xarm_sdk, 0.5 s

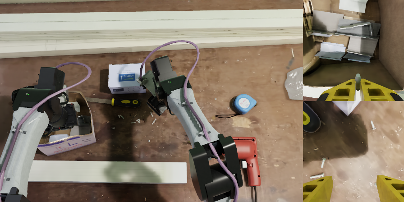R 441 -96 69, 25 9 -96, 69 -71 12, 50. L 345 203 146, 10 2 -100, 16 -99 0, 4. Camera 78 -48 995, 36 -1 -93, -3 -100 0
right.set_servo_cartesian([440.9, -96.3, 69.2, 173.0, -13.9, 45.7])
right.set_gripper_position(448)
left.set_servo_cartesian([345.0, 203.3, 146.2, -179.8, -5.6, 9.1])
left.set_gripper_position(37)

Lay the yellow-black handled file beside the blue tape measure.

right.set_servo_cartesian([449.1, -23.3, 80.7, 169.9, -20.5, 70.0])
right.set_gripper_position(374)
left.set_servo_cartesian([352.4, 229.7, 157.1, -180.0, -10.8, 6.1])
left.set_gripper_position(0)
